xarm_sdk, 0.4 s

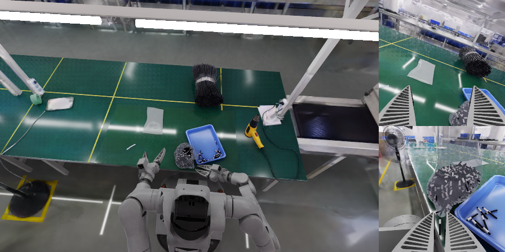R 342 -33 37, 34 81 -47, 92 -39 0, 21. L 359 253 230, 93 -1 -36, 11 -94 33, 119. Camera -175 7 1374, 55 3 -84, 8 -100 1
right.set_servo_cartesian([341.9, -32.9, 37.3, -179.6, -61.9, 66.8])
right.set_gripper_position(148)
left.set_servo_cartesian([358.8, 252.7, 229.6, 137.7, -61.1, 45.3])
left.set_gripper_position(843)

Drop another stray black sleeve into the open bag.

right.set_servo_cartesian([342.0, -29.2, 29.2, -179.4, -62.0, 66.7])
right.set_gripper_position(150)
